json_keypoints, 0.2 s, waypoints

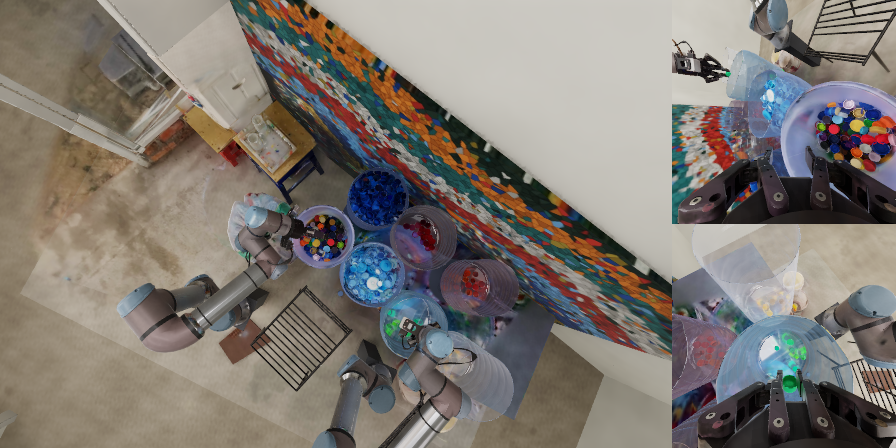R 335 -372 344, -9 -12 -99, -83 55 1, 23. L 506 137 337, 15 -74 -66, -14 65 -75, 54. Camera 476 56 1569, 8 4 -100, 43 -90 0
{"right": {"points": [346.1, -357.8, 462.5, 353.0, -383.7, 343.5, 316.8, -359.7, 344.1]}, "left": {"points": [487.8, 225.6, 416.2, 500.9, 161.2, 309.1, 511.1, 113.2, 365.0]}}

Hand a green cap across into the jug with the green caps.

{"right": {"points": [364.4, -330.1, 433.5, 345.6, -376.2, 323.8, 328.8, -365.3, 323.9]}, "left": {"points": [489.2, 212.3, 403.8, 501.0, 154.7, 294.8, 510.2, 110.8, 336.1]}}
